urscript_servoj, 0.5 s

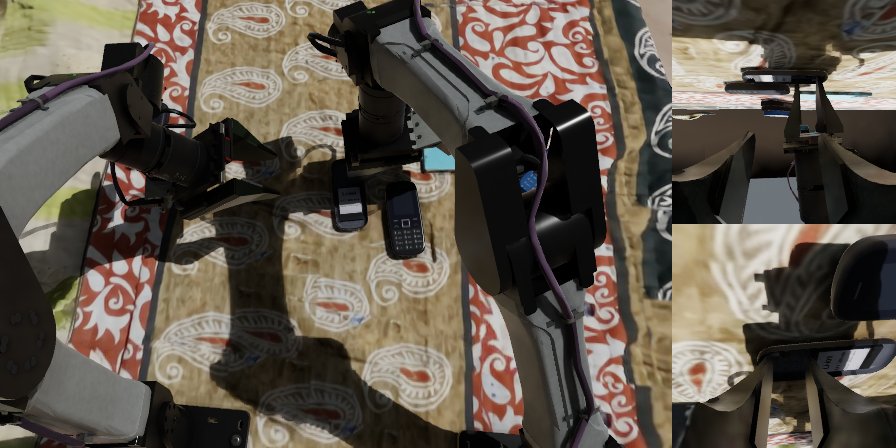R joints 29 137 117 -75 -1 108, 380 19 16, -10 -3 -99, -98 -17 10, 26. L joints 6 101 64 -51 36 -95, 327 136 85, 10 -58 -81, 98 18 0, 52. Camera 57 -2 646, 35 6 -94, 8 -100 -4
servoj([0.4990, 2.3993, 2.0341, -1.3029, -0.0196, 1.8912]) # right
rq_move(178) # right
servoj([0.1052, 1.7633, 1.1246, -0.8828, 0.6269, -1.6603]) # left
rq_move(103) # left

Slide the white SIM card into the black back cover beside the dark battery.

servoj([0.4976, 2.3701, 2.0284, -1.2913, -0.0241, 1.8894]) # right
